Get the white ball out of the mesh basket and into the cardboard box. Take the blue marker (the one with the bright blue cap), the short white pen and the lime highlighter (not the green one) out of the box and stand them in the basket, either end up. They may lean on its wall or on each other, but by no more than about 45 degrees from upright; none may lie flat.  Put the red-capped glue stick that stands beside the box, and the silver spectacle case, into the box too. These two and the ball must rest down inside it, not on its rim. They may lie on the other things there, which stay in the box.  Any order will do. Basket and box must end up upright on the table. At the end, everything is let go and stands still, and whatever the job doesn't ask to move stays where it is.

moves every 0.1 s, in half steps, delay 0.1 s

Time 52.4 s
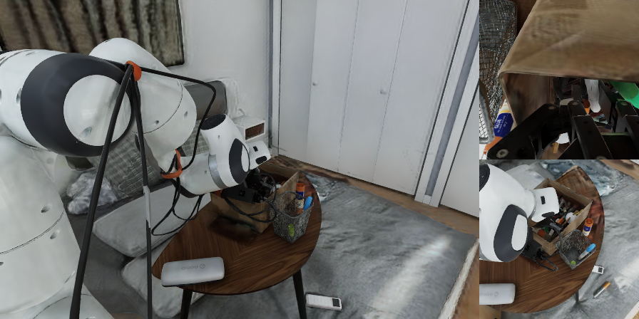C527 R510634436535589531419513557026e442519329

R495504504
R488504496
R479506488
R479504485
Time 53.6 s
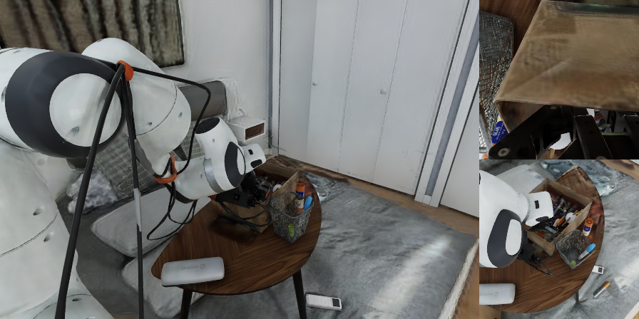C527 R507635434535588531419512557018e441518327

R500500500500500500487
R501500498500500500489
R501500498500500500489
R501500498500500500489
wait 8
R496470499
R492440497
R489384495499504504490
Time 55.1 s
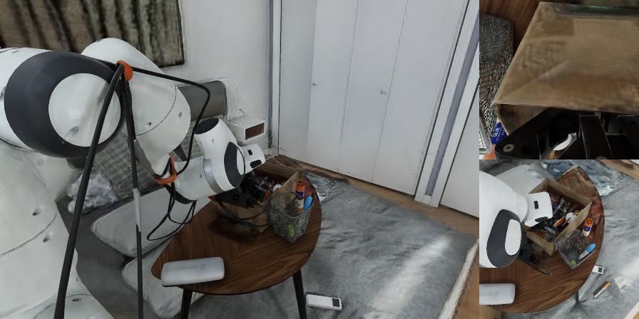C527 R507634434535588531419512558011e440518326

R485334489500510507490
R492330484503528520490
R492352480507542532490
R498402479510552544490
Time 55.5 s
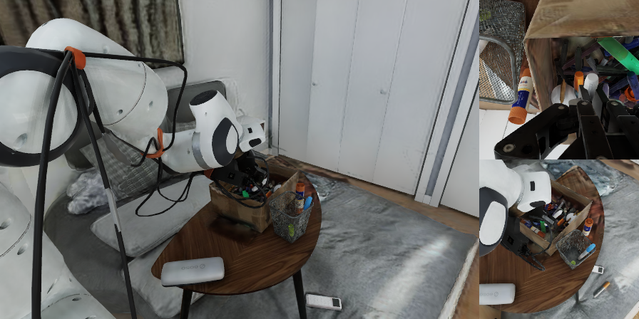C527 R507615432534589530425507566011e433516318

R507444483511558550490
R511472491513562554490
R514484498513564554490
R513488502515566555490
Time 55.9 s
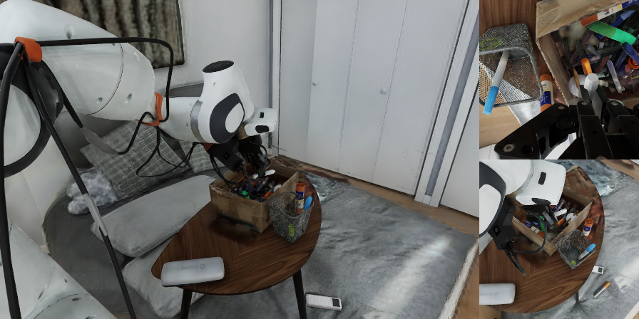C527 R509605427524593528448488584011e430516312

R516488505515566555490
R518488506513566557490
R519486504513566557490
R521484505513566557490
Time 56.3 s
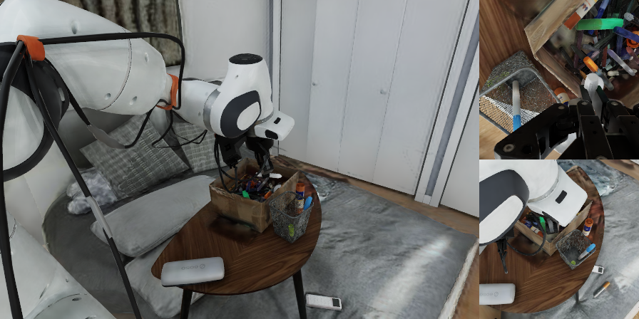C527 R512603424510595530484472595011e432516313

R520482507515566555490
R518482506515566555490
R517482507516566556490
R517482507516566556490
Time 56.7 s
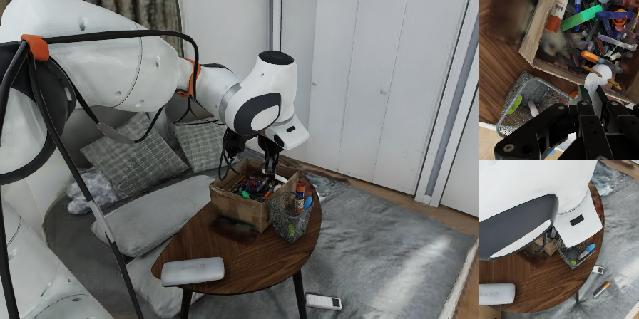C527 R516601421499593536524465591011e434516313

R518480506516566556490
R518480506516566556490
R518480506516566556490
R520484507518564557490
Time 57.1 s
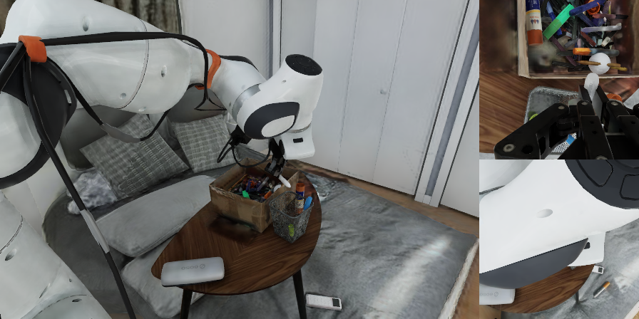C527 R519600419491589546561469573011e435516313

R519488504518564557490
R522498501518564557490
R521506498518566557490
R517512497517560552490
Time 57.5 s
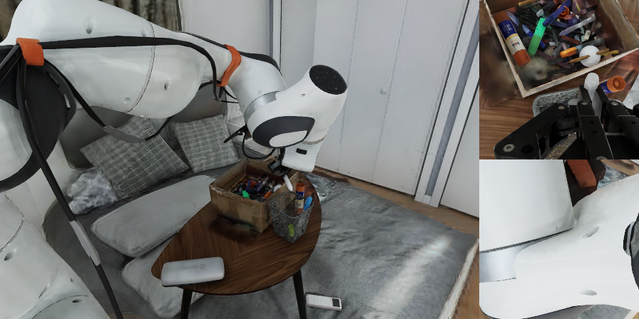C527 R524599417487581557588482545011e436516313

R516516499516554546490
R513514502513542537490
R513510507512534528490
R508504513509522519490
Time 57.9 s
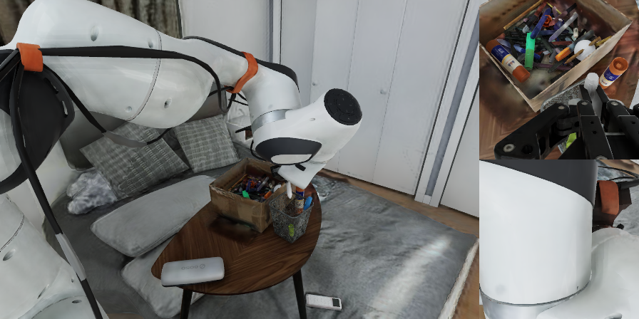C527 R526602414487575565598500521011e437516312

R507498517506514512490
R503496520505508506490
R505494521506506505490
R503494520506504505490
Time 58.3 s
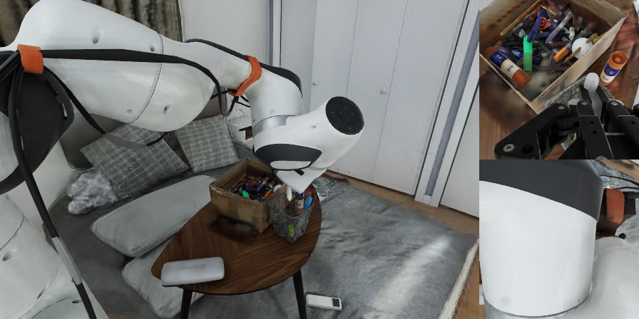C527 R527602413487574566599504515011e437516312

R503494520505504504490
R503496517
R504498515
R503498512
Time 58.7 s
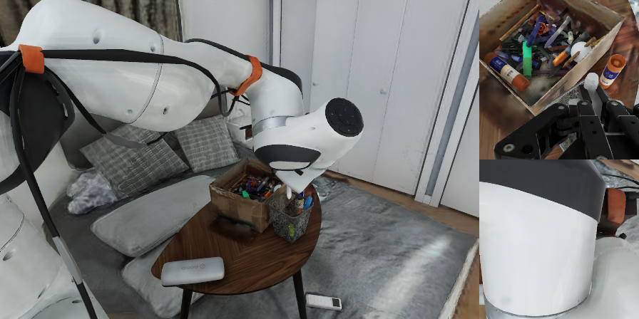C527 R526602414487573568599505513011e437516312

R504498508
R505496504
R504496501
hold
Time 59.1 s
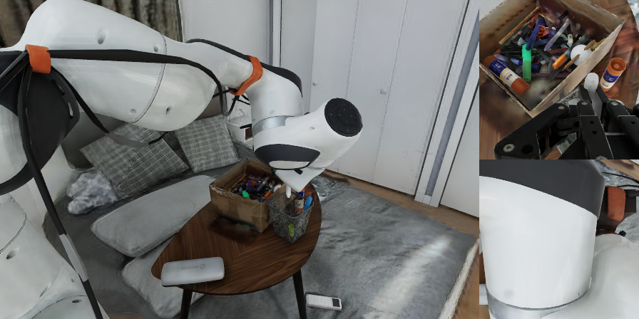C527 R527602416487572568599505513011e438516313

hold
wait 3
R496520499
R496540499
R496574499
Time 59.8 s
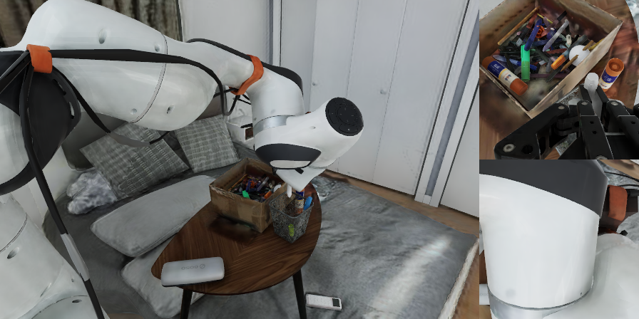C527 R527603416487572568599506512011e439516314

R497602498
R498616496
R499618494
R499590494
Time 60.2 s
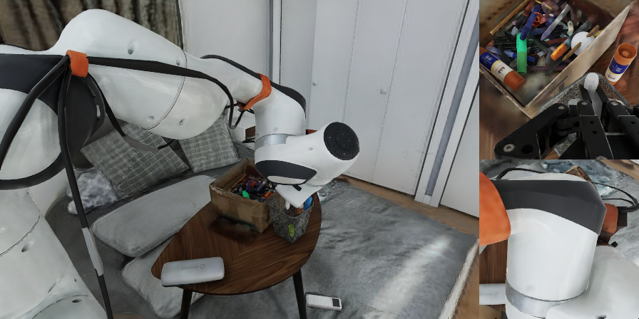C527 R527615416486572568599508511011e442517317

R501562496501496496490
R501530496502496494490
R501510496502498494490
R501500496503498492490
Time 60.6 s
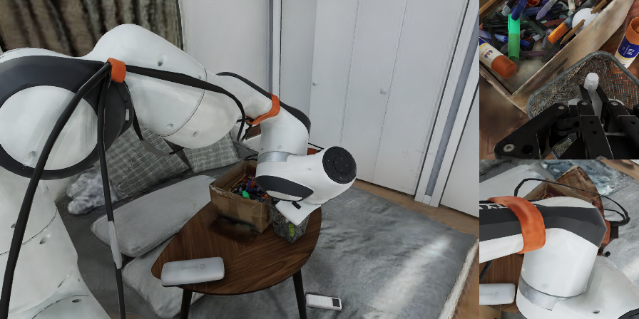C527 R526625416486573567599509512011e446518322

R501498496505498494490
R499498494504498495490
R499498494502498494490
R497500493
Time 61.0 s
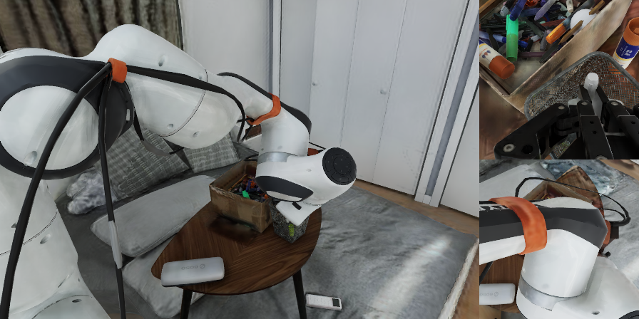C527 R527625416486572568599508512011e446518322

R495500494
R494500495
R494498495
R494496498
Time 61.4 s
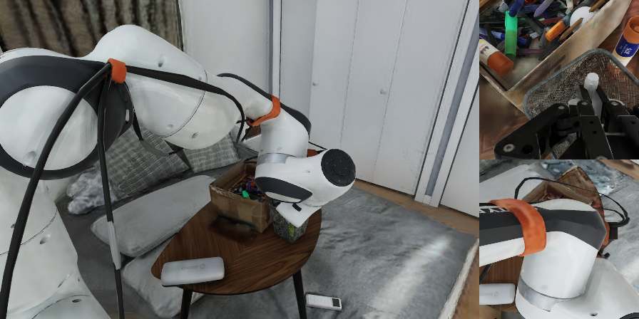C527 R527625416487573568599506513011e446518321

R496496499
hold
hold
hold
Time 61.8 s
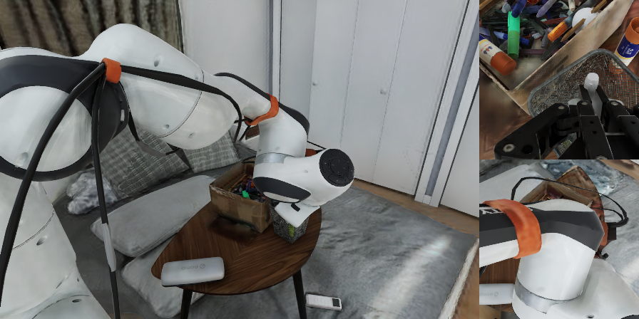C527 R526625415487572568599505513011e445518321

hold
R502502501500500500514
R502502501500500500512
R502502501500500500512
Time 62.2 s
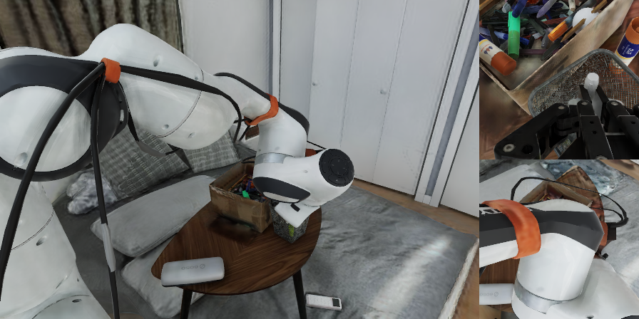C527 R526625415487572568599505513015e445518320

hold
hold
hold
hold
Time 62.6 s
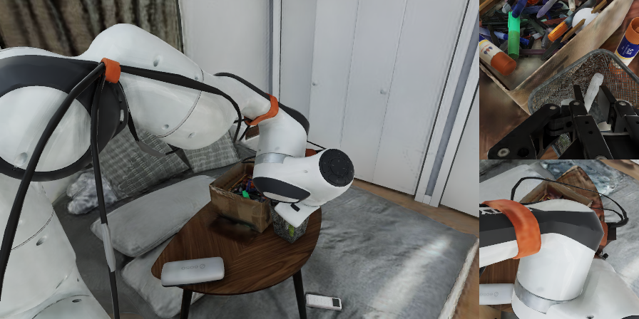C527 R526625415487572568599505513023e445518320

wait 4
R502476497
R503450492
R511408491500490500500
R518374488500480500500
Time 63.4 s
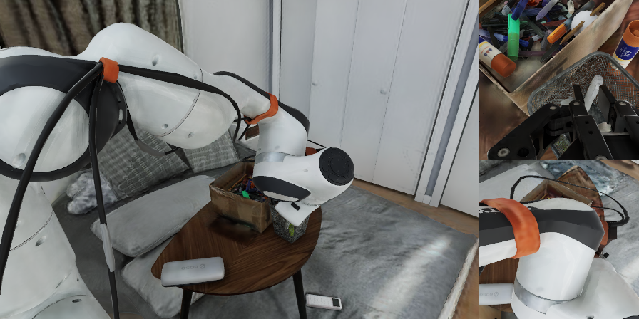C527 R527623416488572568599504513023e445518320

R527386500500460503532
R539416511499446504532
R548462522496436505530
R560500533494428501520
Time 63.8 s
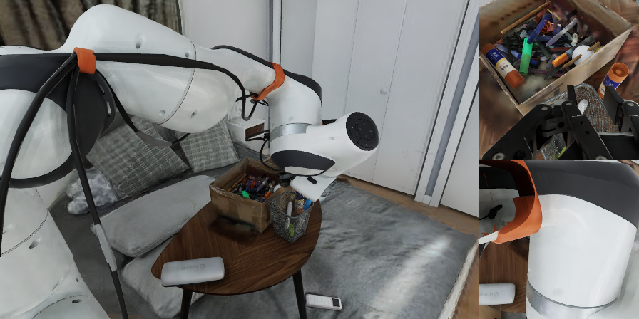C527 R529605418477569568595502531040e446518320

R567524541493424500511
R570534543491422499500
R571536542491420499500
R573536538491420499500
